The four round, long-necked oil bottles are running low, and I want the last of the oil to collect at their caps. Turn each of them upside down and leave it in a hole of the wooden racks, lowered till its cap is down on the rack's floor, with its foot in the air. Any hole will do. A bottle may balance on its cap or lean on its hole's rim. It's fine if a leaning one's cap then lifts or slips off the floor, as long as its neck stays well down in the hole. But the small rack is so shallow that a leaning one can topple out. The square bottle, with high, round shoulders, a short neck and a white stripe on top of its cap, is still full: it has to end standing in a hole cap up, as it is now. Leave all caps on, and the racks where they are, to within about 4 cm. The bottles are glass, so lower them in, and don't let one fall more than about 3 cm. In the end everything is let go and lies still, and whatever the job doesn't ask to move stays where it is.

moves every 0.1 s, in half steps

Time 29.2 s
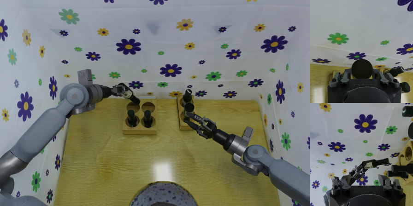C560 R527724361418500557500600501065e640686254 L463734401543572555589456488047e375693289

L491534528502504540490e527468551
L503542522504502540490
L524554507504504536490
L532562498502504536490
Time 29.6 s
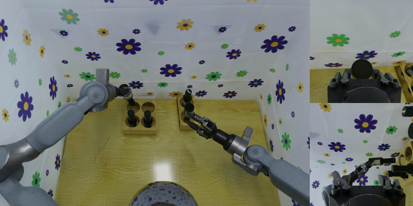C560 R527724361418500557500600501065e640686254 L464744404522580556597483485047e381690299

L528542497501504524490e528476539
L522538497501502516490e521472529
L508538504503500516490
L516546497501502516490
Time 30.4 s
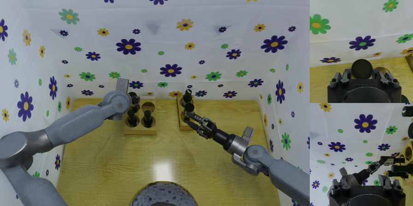C560 R527724361418500557500600501065e640686254 L469758403511582556599498483047e389686308

L496518502
L498516502
L500518500e504484506
Re500508494 L500516500e504478508
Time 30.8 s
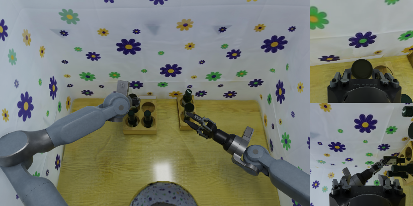C560 R527723361418500557500600501065e640686254 L470762403511582556599498483047e389685308

Re500508494 L496512502500500504490
L496508504
L498504502
hold
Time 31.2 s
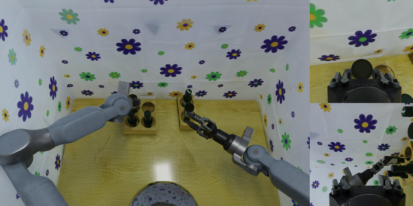C560 R527724361418500557500600501065e640686254 L470763403510582556599499483047e390684309

hold
hold
hold
hold
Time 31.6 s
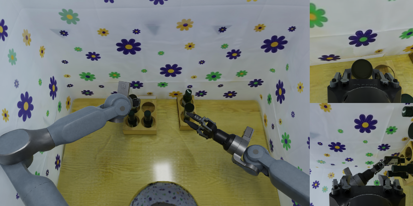C560 R527723361418500557500600501065e640687254 L469763404510582556599500483047e390684309

hold
hold
L500504500
L500508500
L500512500
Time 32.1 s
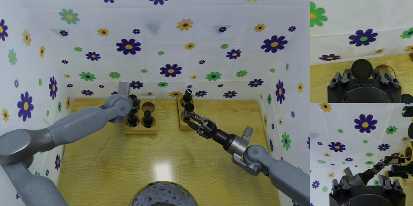C560 R527724361418500557500600501065e640687254 L469764404509582556599500484047e390684309

L500512500
L500512500e502486504
L500512500e502482504
L500516498
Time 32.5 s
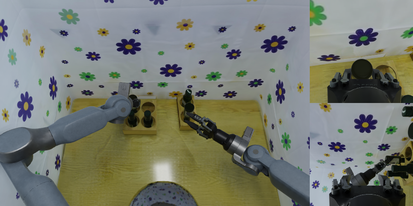C560 R527724361418500557500600501065e640687254 L469765404510581557599500484047e391682310

L500500500500500500490
L500500500
hold
hold
L500502498500500500520
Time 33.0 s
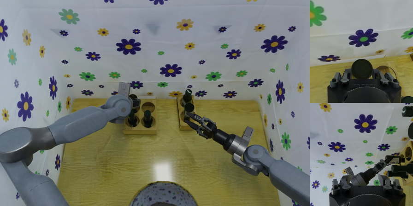C560 R527724361418500557500600501065e640687254 L469765405509581558599500484047e391682310

L500502498500500500520
L500502498500500500518
L500500498500500500507
L500494494e498482500
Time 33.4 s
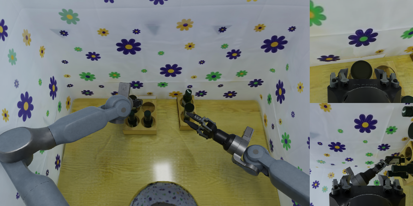C560 R527724361418500557500600501065e640687254 L469765404509581557599500484065e390681310

L498486490e496476498
L497468482
L495456474
L496450460
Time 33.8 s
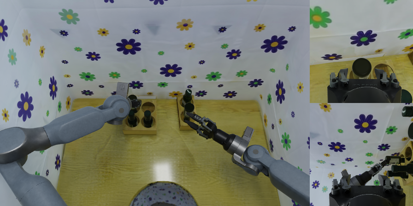C560 R527724361418500557500600501065e640687254 L468758400509581557599500484066e388677308

L498448452498502498500
L499462438498502498486
L499474438500502500486
L503488442498502500490
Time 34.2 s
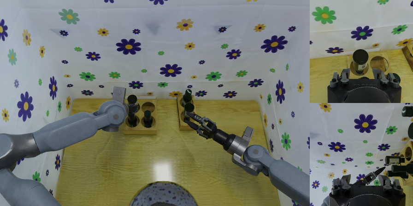C560 R527724361418500557500600501065e640687254 L467752390509582557599500484055e383674303

L502490454
L500494464
L500496468
L501496474
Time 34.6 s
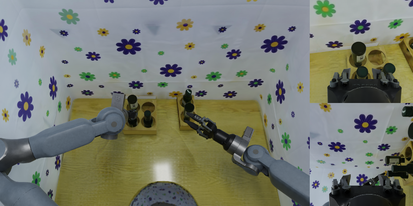C560 R527724361418500557500600501065e640687254 L467751382510582556599500483053e380674299

L499496480
L499498482
L499498484
L499498484
